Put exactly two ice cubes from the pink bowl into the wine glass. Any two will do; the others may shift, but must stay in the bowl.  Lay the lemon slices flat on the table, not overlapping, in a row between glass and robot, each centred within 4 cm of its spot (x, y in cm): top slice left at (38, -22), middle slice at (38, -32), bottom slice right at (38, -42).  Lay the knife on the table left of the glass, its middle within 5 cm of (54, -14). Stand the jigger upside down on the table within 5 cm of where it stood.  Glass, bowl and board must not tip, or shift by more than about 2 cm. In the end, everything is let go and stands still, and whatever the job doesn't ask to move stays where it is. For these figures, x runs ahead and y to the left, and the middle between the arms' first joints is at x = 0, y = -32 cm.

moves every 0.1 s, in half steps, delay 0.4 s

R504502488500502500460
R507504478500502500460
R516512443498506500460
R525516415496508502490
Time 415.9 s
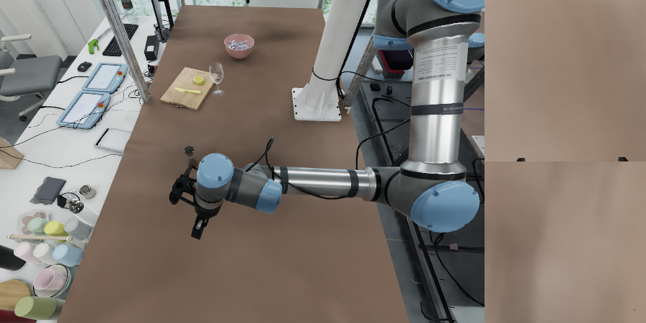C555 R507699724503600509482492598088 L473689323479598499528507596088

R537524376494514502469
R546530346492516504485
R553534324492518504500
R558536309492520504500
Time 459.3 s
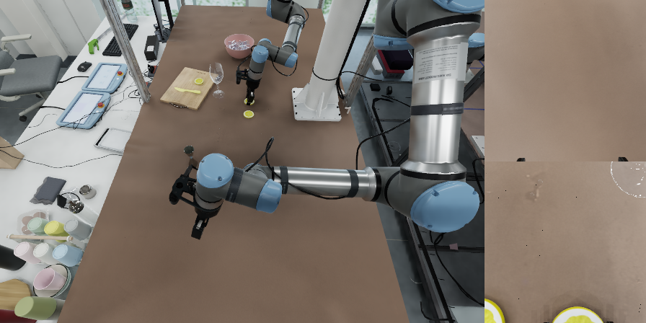C555 R510752529483598499496500600056 L473689323479598499528507596088

hold
hold
hold
hold
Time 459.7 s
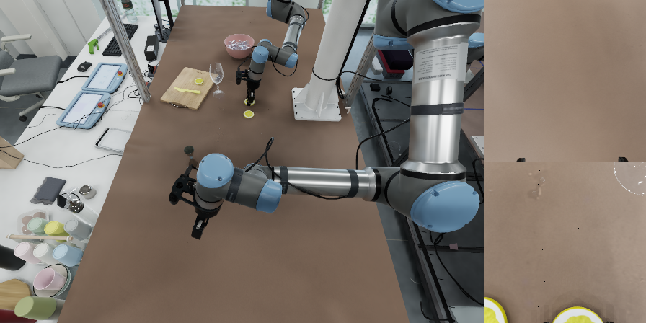C555 R510752529483598499496500600056 L473689323479598499528507596088

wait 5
R500502502500500500524
R500502502500500500524
R500502502500500500524
R500502502500500500524
R500500502500500500524
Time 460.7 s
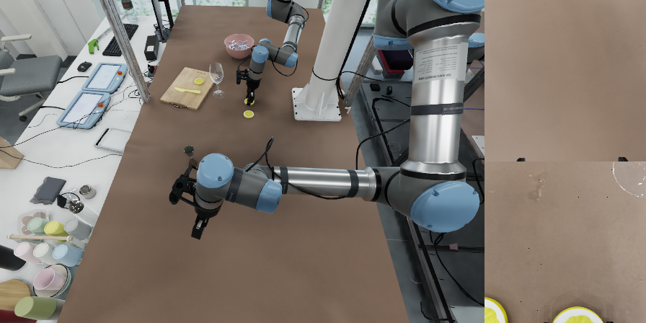C555 R510751529483598499496500600056 L473689323479598499528507596088

R500500500500500500509
hold
hold
hold
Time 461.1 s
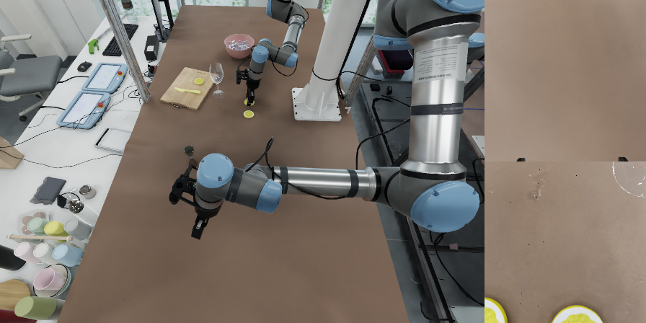C555 R510751529483598499496500600076 L473689323479598499528507596088

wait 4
R500486500
R500472502
R487452523
R476434547
R454422588
R437414623
R422408649
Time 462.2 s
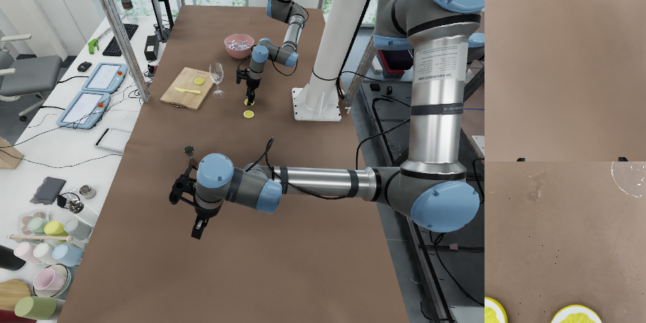C555 R510751529483598499496500600080 L473689323479598499528507596088

R413404666
R407402674
R403402676
R395406676
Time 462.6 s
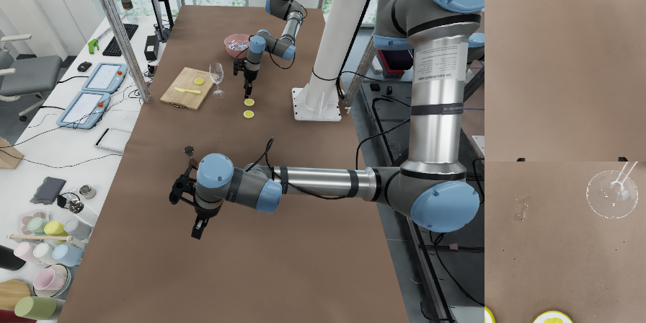C555 R505741538483598499496500600080 L473689323479598499528507596088

R387410675
R375418667
R363424662
R350444638
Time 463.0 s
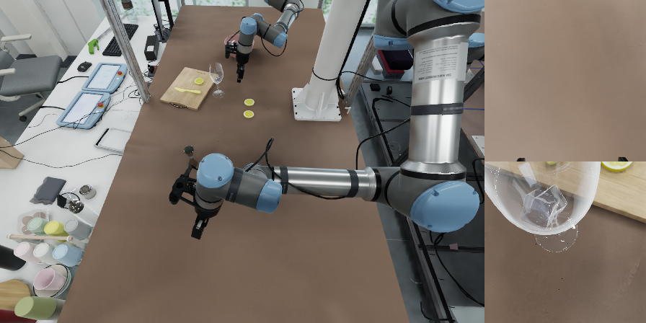C555 R494730558483598499496500600080 L473689323479598499528507596088

R339462617
R335504565
R331536517
R342570462
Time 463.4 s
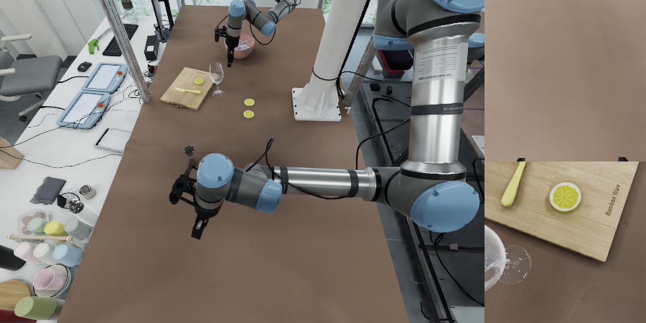C555 R479719578483598499496500600080 L473689323479598499528507596088

R355596422
R378606401
R399608390
R432596411
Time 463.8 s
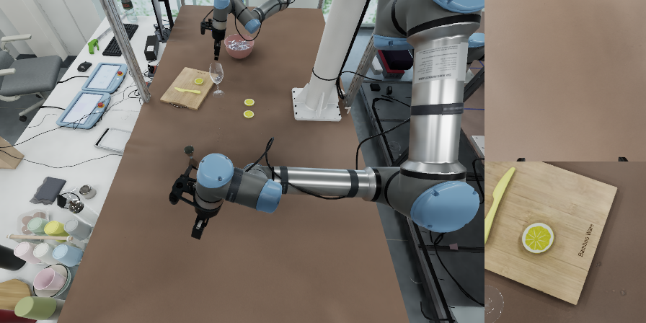C555 R459718587483598499496500600080 L473689323479598499528507596088

R457582434
R476558461
R489538478
R496522488
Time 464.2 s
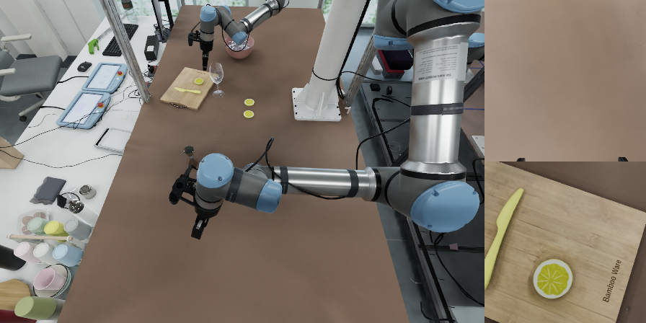C555 R443730577483598499496500600080 L473689323479598499528507596088

R500512494
R502508496
R502504498
hold
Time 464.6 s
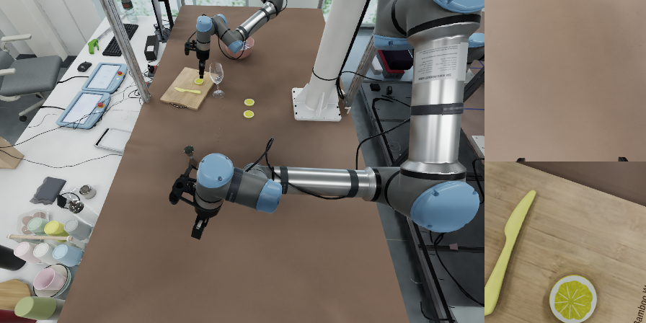C555 R439738571483598499496500600080 L473689323479598499528507596088

hold
hold
hold
R490506500
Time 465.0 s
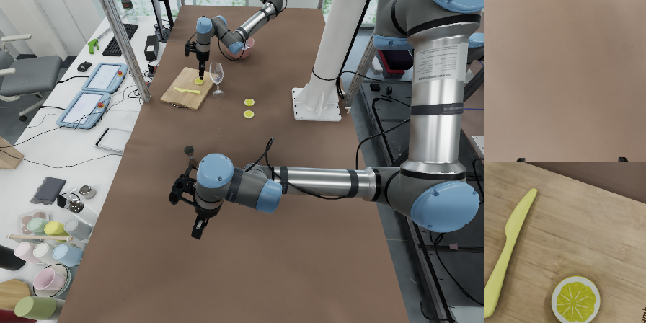C555 R439739570483598499496500600080 L473689323479598499528507596088

R480512499
R462532500
R446548498
R450552500
R462552502
R476538501
R486524503
